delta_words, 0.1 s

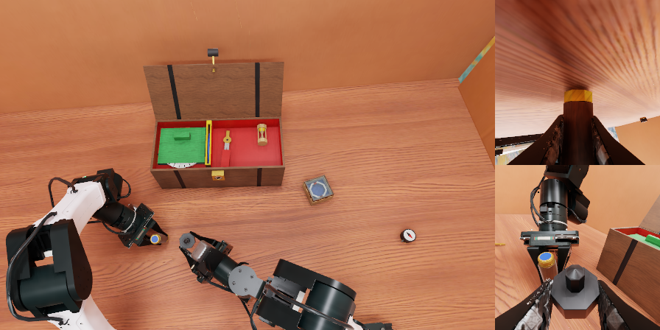R -147 787 172, -81 6 59, 57 -19 80, 35. L -243 872 204, 58 79 -20, 56 -20 80, 26. Camera 909, -1 90 43, 100 1 0

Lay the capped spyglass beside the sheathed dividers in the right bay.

R left 11 away 1 tipaway 0 close 35 L down 12 tipaway 0 close 26
